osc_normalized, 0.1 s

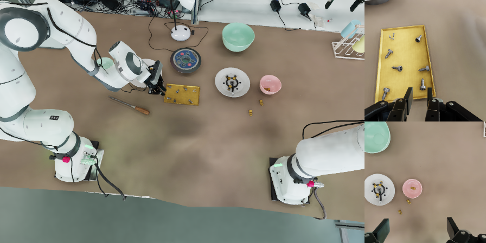R 521 -539 510, -2 0 -100, -3 -100 0, 88. L 363 137 68, -9 -55 -83, -99 14 1, 26. Camera -230 -12 1044, 40 3 -92, 9 -100 1

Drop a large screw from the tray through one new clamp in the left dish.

[0.000, 0.000, 0.000, 0.000, 0.000, 0.000, -1.00, -0.008, -0.011, -0.020, -0.012, 0.001, -0.005, 0.43]
